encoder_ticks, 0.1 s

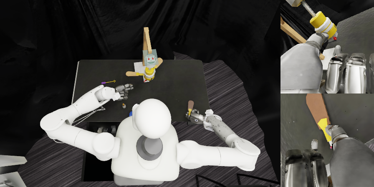R joints 159 -84 -117 98 142 -42 -21, 328 -360 43, 73 7 -68, 8 -100 -2, 34, tips -43 -79 201, -39 -120 200, -17 -80 100, 3 -81 93, 21 -87 83. L joints 70 -77 2 118 41 -18 -28, 414 130 275, 40 -91 5, -5 -8 -100, 30, tips -35 83 198, -34 122 198, -13 80 100, 8 81 93, 26 87 83. Camera 1 43 1275, 35 2 -94, 9 -100 1
3861,1087,714,3164,3669,1571,1804,34,-43,-79,201,-39,-120,200,-17,-80,100,3,-81,93,21,-87,83,2843,1175,2073,3390,2515,1841,1726,30,-35,83,198,-34,122,198,-13,80,100,8,81,93,26,87,83

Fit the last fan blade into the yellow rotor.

3861,1063,724,3153,3656,1564,1817,37,-43,-79,201,-39,-120,200,-17,-80,100,3,-81,93,21,-87,83,2843,1175,2073,3390,2515,1841,1726,32,-35,83,198,-34,121,198,-13,80,100,8,81,93,26,87,83
